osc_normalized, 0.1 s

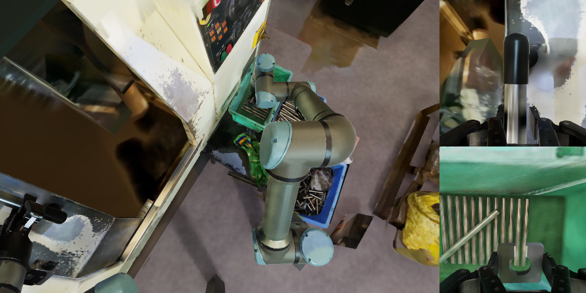R 559 -624 121, 0 0 -100, -29 96 0, 58. L 633 193 663, 76 -25 -60, 14 96 -22, 32. Camera 290 -93 1236, 20 -20 -96, -72 -69 0

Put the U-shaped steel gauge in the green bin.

[-0.001, 0.002, -0.087, 0.000, 0.000, 0.000, 0.59, 0.000, 0.000, 0.000, 0.000, 0.000, 0.000, 0.27]
